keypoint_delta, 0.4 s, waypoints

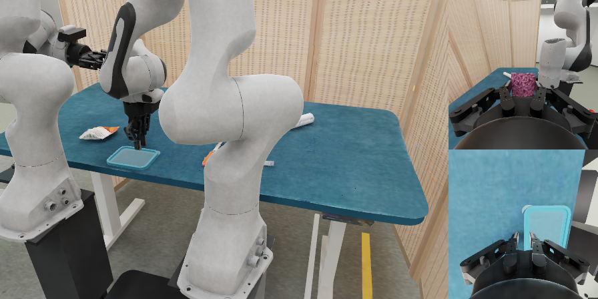R -279 547 1006, -2 100 -1, -28 -2 -96, 26. L -367 325 1148, 95 16 -26, -27 1 -96, 53. Camera 576, 0 50 87, 100 0 0

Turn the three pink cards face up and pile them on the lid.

R539453499424484526424485526 L495530508501460498502462489
